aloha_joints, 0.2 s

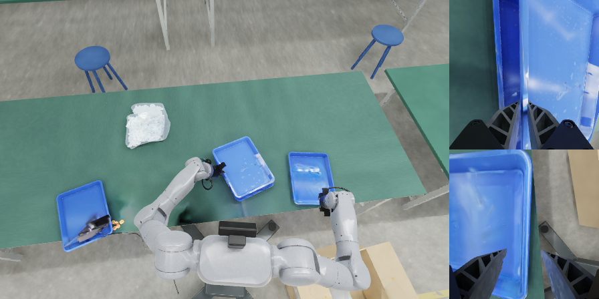R joints -102 -34 95 -88 146 7 -68, 349 -469 77, 23 1 -97, -97 -4 -23, 40. L joints 59 -57 -43 -82 -133 29 48, 478 52 95, 30 -53 -80, 39 -69 61, 7. Camera -87 45 1406, 48 1 -88, 6 -100 2
[1.022, -0.991, -0.753, -1.438, -2.314, 0.498, 0.831, 0.09, -1.788, -0.596, 1.666, -1.542, 2.545, 0.120, -1.184, 0.48]

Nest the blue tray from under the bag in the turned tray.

[1.016, -1.030, -0.724, -1.380, -2.267, 0.482, 0.818, 0.00, -1.794, -0.597, 1.666, -1.540, 2.545, 0.121, -1.177, 0.48]
